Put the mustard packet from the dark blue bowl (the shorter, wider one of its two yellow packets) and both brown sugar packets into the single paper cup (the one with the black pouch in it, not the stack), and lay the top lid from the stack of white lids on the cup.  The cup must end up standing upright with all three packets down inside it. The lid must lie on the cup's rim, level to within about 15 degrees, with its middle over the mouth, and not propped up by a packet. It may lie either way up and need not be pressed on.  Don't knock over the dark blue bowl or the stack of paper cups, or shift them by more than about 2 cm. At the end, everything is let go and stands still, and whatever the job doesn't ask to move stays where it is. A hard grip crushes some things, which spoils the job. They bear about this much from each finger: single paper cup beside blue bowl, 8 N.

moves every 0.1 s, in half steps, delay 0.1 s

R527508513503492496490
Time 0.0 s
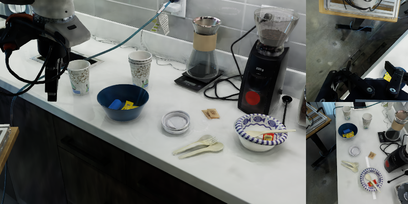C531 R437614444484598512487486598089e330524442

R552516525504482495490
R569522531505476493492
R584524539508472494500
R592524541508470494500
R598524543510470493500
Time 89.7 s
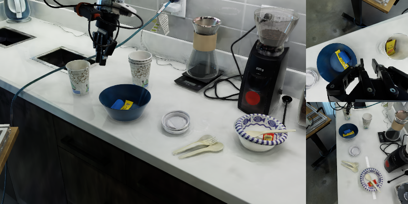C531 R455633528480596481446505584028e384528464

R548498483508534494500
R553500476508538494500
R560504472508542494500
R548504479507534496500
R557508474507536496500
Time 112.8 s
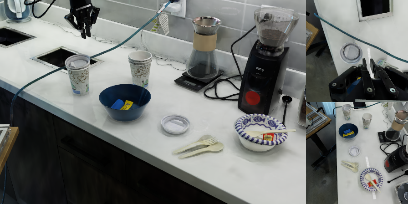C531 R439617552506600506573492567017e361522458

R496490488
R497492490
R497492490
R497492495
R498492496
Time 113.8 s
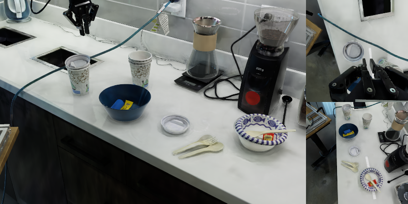C531 R439614550504600504574494567017e360521458

hold
hold
hold
hold
hold
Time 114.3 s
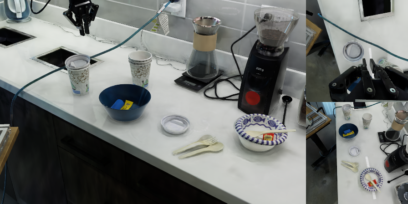C531 R439614550504600504574494567017e360521458

hold
hold
hold
hold
hold
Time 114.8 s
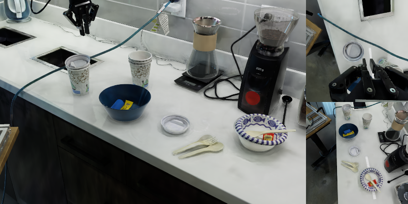C531 R439614550504600504574494567017e360521458

done
